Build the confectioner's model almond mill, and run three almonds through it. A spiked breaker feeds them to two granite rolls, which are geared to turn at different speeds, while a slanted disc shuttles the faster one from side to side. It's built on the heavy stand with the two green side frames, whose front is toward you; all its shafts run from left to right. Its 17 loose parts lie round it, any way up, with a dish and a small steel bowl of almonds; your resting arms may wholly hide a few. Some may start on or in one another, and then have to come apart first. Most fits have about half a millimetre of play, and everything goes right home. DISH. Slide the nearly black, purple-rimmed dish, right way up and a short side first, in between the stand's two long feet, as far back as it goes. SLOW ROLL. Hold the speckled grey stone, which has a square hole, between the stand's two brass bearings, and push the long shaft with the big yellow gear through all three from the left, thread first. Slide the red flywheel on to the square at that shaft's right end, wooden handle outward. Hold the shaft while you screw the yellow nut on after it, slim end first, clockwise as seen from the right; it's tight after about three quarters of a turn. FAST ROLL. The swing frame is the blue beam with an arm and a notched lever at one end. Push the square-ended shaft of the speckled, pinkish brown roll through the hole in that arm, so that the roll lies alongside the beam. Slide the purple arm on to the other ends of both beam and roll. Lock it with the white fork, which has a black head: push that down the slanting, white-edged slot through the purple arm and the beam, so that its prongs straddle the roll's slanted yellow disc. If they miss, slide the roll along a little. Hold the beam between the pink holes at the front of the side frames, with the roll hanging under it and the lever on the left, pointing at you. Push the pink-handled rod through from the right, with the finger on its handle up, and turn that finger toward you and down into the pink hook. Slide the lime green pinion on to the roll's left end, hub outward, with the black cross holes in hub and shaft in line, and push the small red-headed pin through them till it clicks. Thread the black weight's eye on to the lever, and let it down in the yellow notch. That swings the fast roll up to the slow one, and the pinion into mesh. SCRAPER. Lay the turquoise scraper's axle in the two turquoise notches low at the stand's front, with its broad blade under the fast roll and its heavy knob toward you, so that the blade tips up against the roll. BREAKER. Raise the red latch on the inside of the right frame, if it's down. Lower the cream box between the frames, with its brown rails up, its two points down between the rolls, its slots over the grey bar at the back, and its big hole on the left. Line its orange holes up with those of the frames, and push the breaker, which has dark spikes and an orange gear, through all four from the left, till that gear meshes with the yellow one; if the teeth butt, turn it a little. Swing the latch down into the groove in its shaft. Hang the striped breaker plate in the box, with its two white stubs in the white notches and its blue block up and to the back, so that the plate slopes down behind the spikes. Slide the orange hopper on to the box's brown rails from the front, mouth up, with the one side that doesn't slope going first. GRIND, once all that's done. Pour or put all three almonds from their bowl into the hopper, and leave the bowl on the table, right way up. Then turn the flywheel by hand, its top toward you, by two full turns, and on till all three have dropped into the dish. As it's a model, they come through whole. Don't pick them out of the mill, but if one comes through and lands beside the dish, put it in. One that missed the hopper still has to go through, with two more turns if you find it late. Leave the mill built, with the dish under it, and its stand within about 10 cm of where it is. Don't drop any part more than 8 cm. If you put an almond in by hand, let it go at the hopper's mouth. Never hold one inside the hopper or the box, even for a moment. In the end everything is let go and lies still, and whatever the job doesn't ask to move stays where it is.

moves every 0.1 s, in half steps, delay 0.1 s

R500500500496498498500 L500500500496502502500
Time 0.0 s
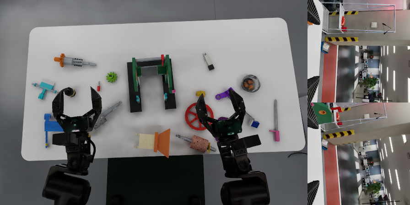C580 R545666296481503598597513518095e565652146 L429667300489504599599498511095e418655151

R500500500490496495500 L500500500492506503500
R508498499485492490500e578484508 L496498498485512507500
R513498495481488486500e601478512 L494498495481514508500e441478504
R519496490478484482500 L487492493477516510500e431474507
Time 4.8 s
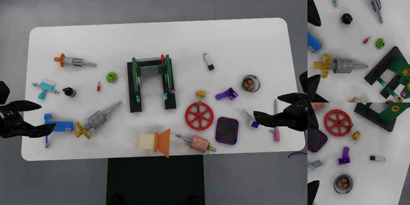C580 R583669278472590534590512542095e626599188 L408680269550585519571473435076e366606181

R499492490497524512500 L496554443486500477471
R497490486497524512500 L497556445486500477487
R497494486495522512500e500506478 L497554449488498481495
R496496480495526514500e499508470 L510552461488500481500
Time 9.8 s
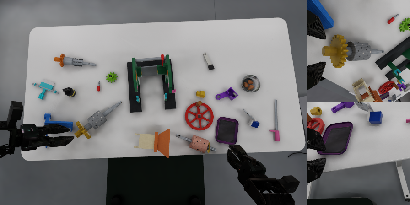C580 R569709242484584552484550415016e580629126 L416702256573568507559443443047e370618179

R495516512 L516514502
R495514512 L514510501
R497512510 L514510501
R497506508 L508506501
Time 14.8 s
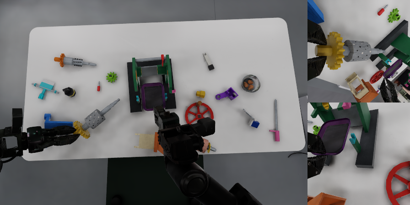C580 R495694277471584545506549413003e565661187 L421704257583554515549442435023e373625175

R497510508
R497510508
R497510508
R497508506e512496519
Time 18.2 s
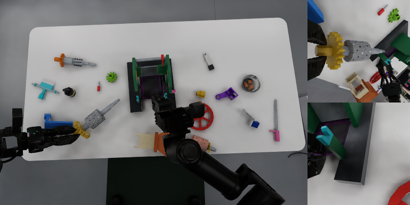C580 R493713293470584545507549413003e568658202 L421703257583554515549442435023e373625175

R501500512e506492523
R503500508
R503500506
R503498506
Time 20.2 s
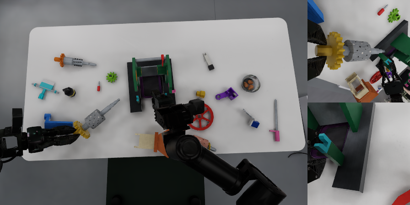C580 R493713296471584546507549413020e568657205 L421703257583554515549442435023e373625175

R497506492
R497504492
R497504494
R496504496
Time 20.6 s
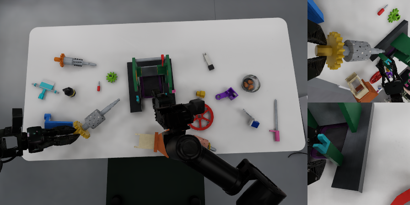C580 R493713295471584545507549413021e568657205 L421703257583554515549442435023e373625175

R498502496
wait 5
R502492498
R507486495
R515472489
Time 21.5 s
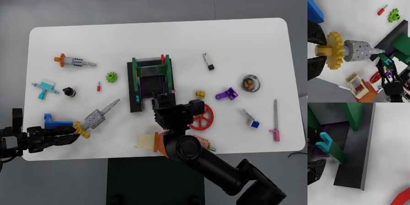C580 R494711294471585544507548413021e570657205 L421703257583554515549442435023e373624175

R518464484
R516452479 L508478503
R514446477 L516456506502502502490
R511434475 L525448509507508509490
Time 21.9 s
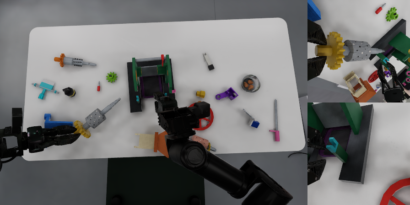C580 R497701289471585544507548412021e573656204 L423698258583554515549443434022e372622174

R509424473 L537452514511510511490
R503422474504494500540 L545462512509508507490
R498426478506488501540 L543472512509508507490
R500440482506488501540 L533480511507508507490
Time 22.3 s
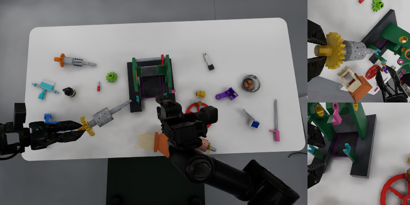C580 R497687282468584543512549413055e577654206 L432690261581557515548451427022e371620175

R478452482508484501540 L537484514507508507490
R454460475510478501529e511484527 L541490516507506509490
R452466475508478501518e509484533 L541490514507508507490
R450474481508478499507 L541496514509508507490
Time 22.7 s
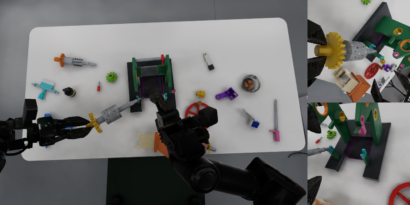C580 R491680278462582543522553418088e578653208 L439688264579559514547456423022e371620178

R441482482508478499500 L541502516509508509490
R441488482508480501500 L541502512508508505490
R467492491504488500500 L525500509504504502490
R474504499504490500500e502490522 L521508508504502504490
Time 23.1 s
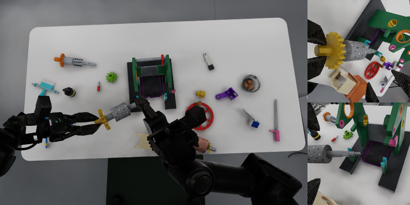C580 R481678274457581540533556424090e577652212 L446688267577562514545462419022e372623182

R471508507504490500500e504488524 L523516510506504505490
R479512506504490498500 L525514507506504503490
R481508506504492500500 L520512506504504502490
R489504505 L512506503
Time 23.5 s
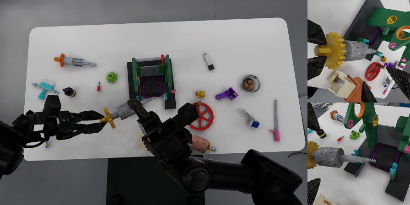C580 R475681274454580539538557427090e577651215 L450691269576564515544467417022e373625183

R493504507502498498500 L504502500
R491506509504496500500e503492514 L498504500
R491508509e505490515 L498504500
R499510512502498498500 L498504500
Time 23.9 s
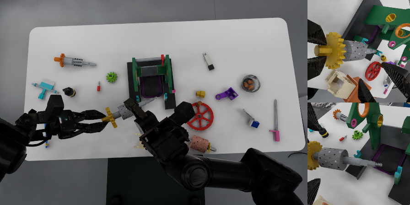C580 R473682274452579539539558429090e577650216 L451691269576564514543467416022e374626184

R495510512
R497506510502498498500
R497500506
R499498506
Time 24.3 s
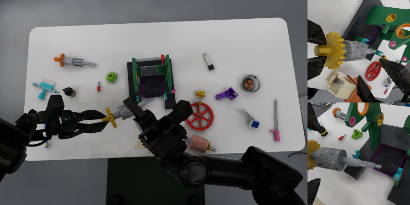C580 R473684275453579538541558430090e577650217 L451691269576564514544467416022e374626184

R502498504
R502498504
R502498504
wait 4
R500502500494502503482
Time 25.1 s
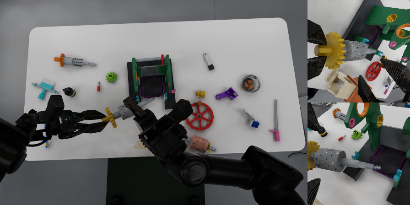C580 R473684276452579538541558429089e577649217 L451691269576564514544467416022e374626184

R500502500487504505482
R500510504477506506486
R496518502471508507494
R493528509477508506500
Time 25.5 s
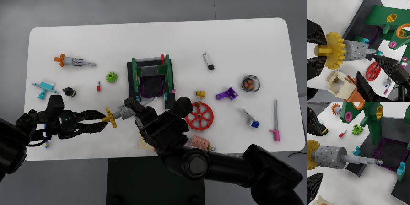C580 R472686276451582528536549421072e575650218 L451691269576564514544467416022e374626184

R487538509483504504500
R491528505492502503500
R491522505
R488524503
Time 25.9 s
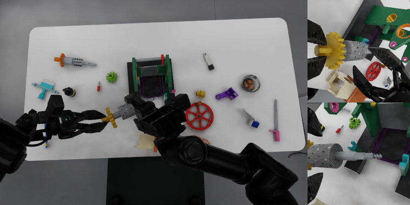C580 R471691278449583524533544417072e573651218 L451691269576564514544467416022e374626184

R488524501
R488520499
R490516497
R490516497
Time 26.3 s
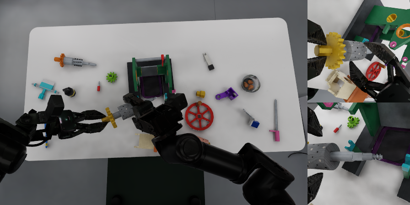C580 R469695279449583524533544417072e571651217 L451691269576564514544467416022e374626184

R490516499
R488516497
R492512497
R494508495498500500470e499496508
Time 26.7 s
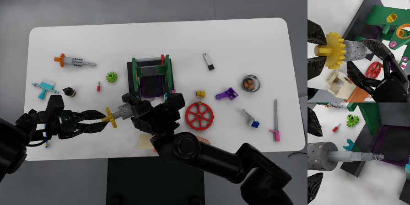C580 R467697279449583523533544417070e570651218 L451691269576564514544467416022e374626184

R496504496498500500470e501496508
R500500500500500498476
R500500500500500500489
R500500500500500500489
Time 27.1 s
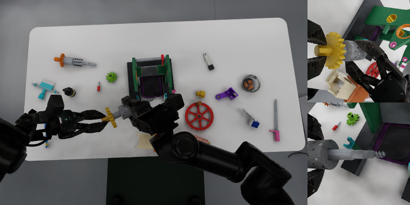C580 R467698279449583523534544417055e570651218 L451692269576564514544467416022e374626184

R500500500500500500489
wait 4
L492498495
L485498490
L479498490
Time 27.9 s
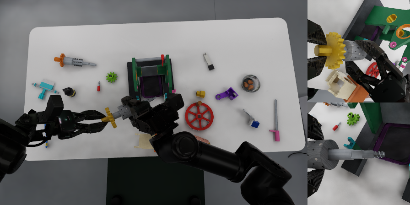C580 R467698279449583523534544417055e570651218 L449691268576564515544467416022e373625183

L481498490
L485498492
L485498492
L485498492
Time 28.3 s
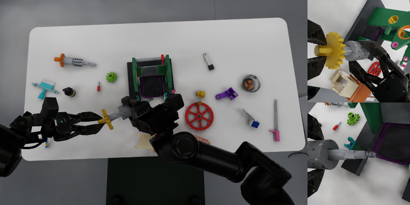C580 R467698279449583523534543416055e570651218 L446691267576564515544467416022e372623182

L483498492
L488498495
L494500497
hold
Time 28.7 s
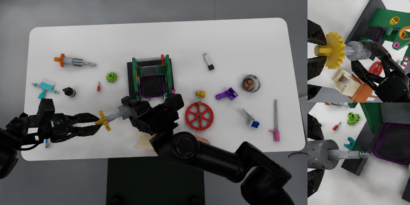C580 R467698279449583523534543416055e570651218 L445691266576564515544467416022e371621181

hold
hold
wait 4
L487498493
L473496487
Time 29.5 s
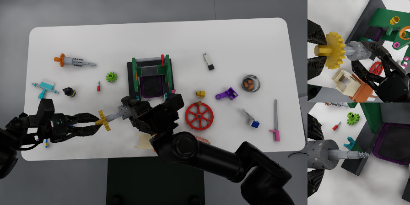C580 R467698279449583523534544416055e570651218 L443690265576564515544467416022e370619180

L468496483
L466498483
L466498483
L466498483
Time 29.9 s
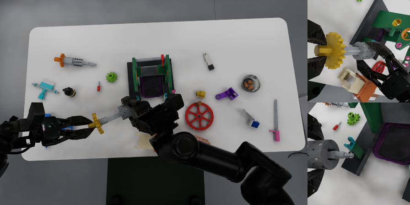C580 R467698279449583523534543416055e570651218 L436689262576564514544467416022e369615176

L468498483
L468498483
L465498485
L465498485
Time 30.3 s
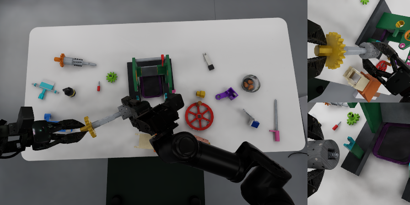C580 R467698279449583523534543416055e570651218 L430688259576564514543467416022e368613172

L460498480
L454496477
L452496481
L457496484
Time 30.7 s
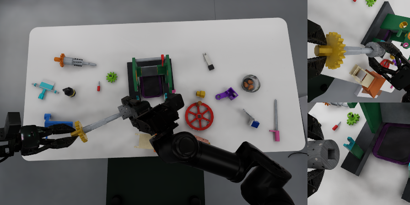C580 R467698279449583523534544416055e570651218 L422687255576564513543467416022e369613168

L463498488
L471498491
L477498494
L480500494
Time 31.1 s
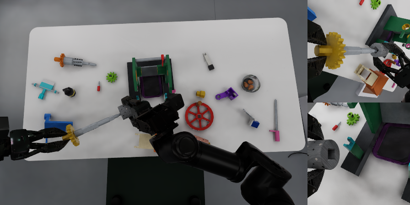C580 R467698279449583523534544416055e570651218 L417687252576564513543467416022e369613164

L482500494
L484500496
L484500496
L484500496
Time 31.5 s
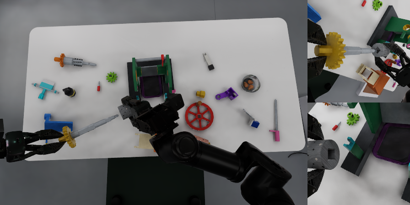C580 R467698279449583523534544416055e570651218 L413686251576564513543467416022e370613163

L486500497
L492500499
hold
hold
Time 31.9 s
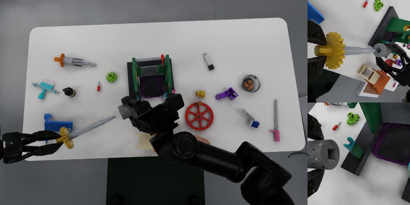C580 R467698279449583523534544416055e570651219 L412686250576564514543467416022e370613162

hold
R510474501
R520450504502500502490
R535422513515506512490
R547410513526508519490
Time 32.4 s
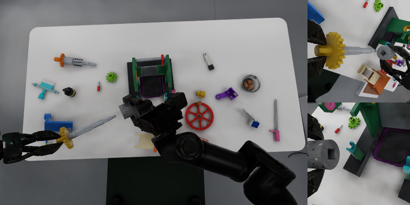C580 R471688281447580528531548418055e575650217 L412686250576564514543467416022e370613162

R556416505528508517490
R560424506529510513490
R559432510531510509490e556496439
R559442510531510507490e550494439
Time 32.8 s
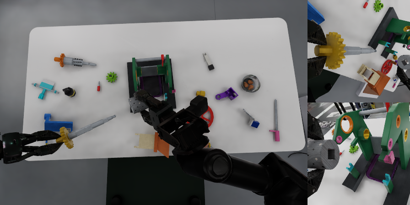C580 R483671284442566549520569430055e587648208 L412686250576564514544467416022e370613162

R555456511530514505490
R553466513530516501490
R541480514528518501490
R535494515524520498490
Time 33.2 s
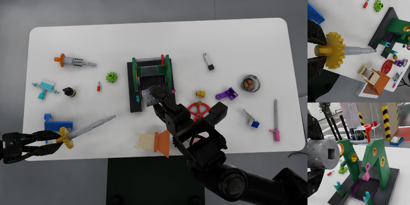C580 R495661290450548572510586450055e593648198 L412686250576564514544467416022e370613162

R522514520522520498490
R511526527522522498490
R493550529516520498490
R479562534510516499490
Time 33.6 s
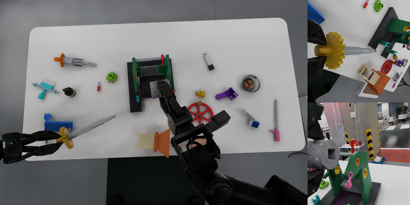C580 R497665297463535586504593464055e587653195 L412686250576564514544467416022e370613162

R481554526506512499490
R482544524
R480538524
R484532525
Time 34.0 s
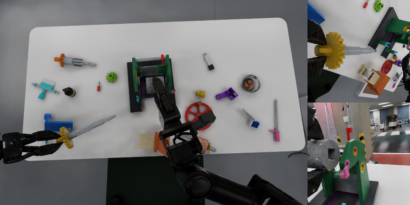C580 R493674302466534588503594465055e580656195 L412686250576564514544467416022e370613162

R488522521
R490516515e484506496
R491512513e486506497
R495512512
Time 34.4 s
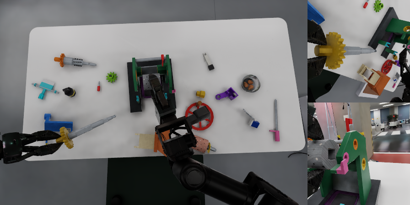C580 R491677306466533588503594466055e577657196 L412686250576564514544467416022e370613162

R497514510
R495508510
R495508510
R495508512
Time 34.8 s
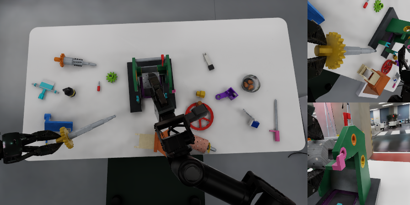C580 R490680308467534588503594465055e575658197 L412686250576564514544467416022e370613162

R497506510
R498502504
hold
hold
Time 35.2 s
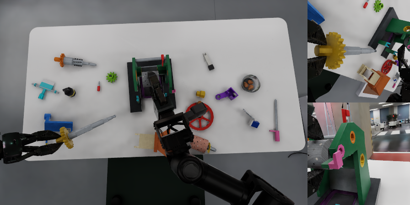C580 R490681309466534588503594465055e574658197 L412686250576564515543468416022e370613162

hold
R496504504500498500490 L500500504506502501490
R495508508500496502490 L499500506514506501490
R499508514 L499500526522512502490
R505508515 L501502546528514503490
R505506511 L500500564526514503490
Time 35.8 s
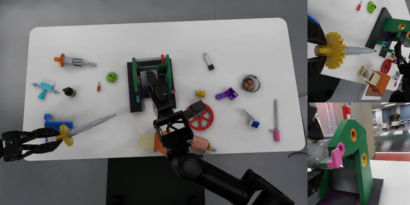C580 R489682311465533588503594466055e574658198 L412686257576562519537483409022e370615166

R502504504 L499500570522512502490
L497500574522512504490
L500500544512508503490
L500500544512506503490
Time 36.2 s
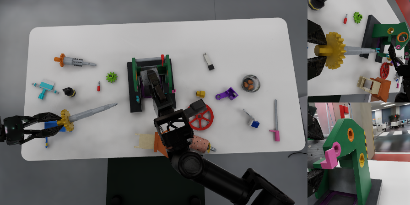C580 R489682311465533588503594466055e574657198 L412687269576561522531496405022e370617176

L500500560516508502490
L499498576518510502490
L501496554512506501490
L505494555514506501490
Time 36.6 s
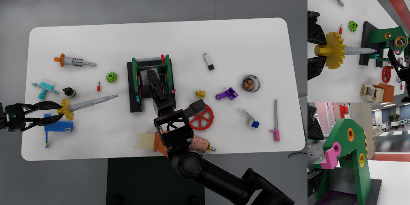C580 R489682311465533588503594466055e574657198 L411687281576560524526506404022e373624185

L502498564518508502490
L506496579518508500490
L503494555512506499490
L507492555516506500490
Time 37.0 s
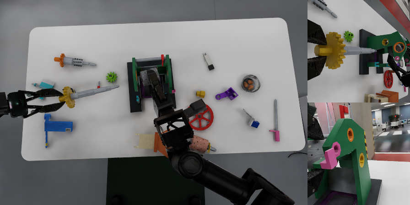C580 R489682311465533588503594466055e574657198 L412687293577558526520517403022e379630196

L508498565520508502490
L513496570520510500490
L507492549514506499490
L510492537514504501490
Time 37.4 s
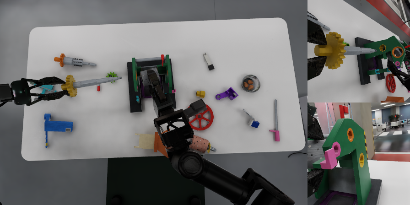C580 R489682311465533588503594466055e574657198 L413687303578555528515528405022e385634206

L517498532516508504490
L521498528514508501490
L516496524512506499490
L507498513506502501490
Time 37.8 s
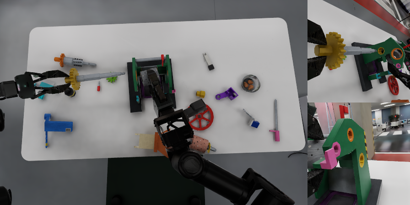C580 R489682311465533588503594466055e574657198 L416687308579554530509538408022e388634212

L509500507504500500490
L514498503504502500490
L514500499504504500490
L518500502506504501490
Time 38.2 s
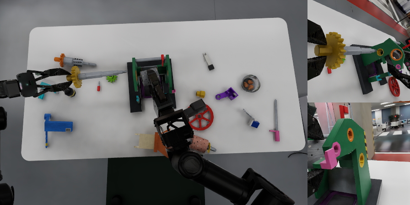C580 R489682311465533588503594466055e574657198 L419687309579553531508540409022e390635214

L518500504506504501490
L516500502
L508500501
hold
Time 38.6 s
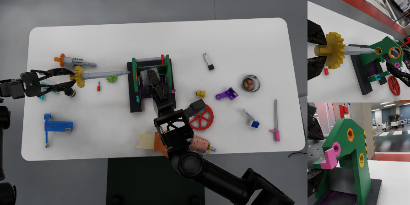C580 R489682311465533588503594466055e574658198 L421687309580552531507542410022e390635214

hold
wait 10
R500504500500506498490
R502504500500510496490
R500504500498514496490
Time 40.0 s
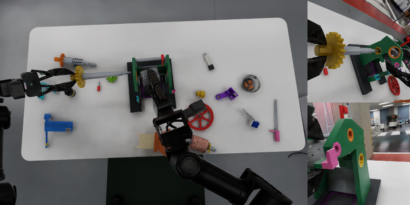C580 R490682311470534589503594466055e570659198 L421687309580552530507542410022e390635214

R500504500498516496490
R500504500501516494490
R500504498501514494490
R497510508500512496490
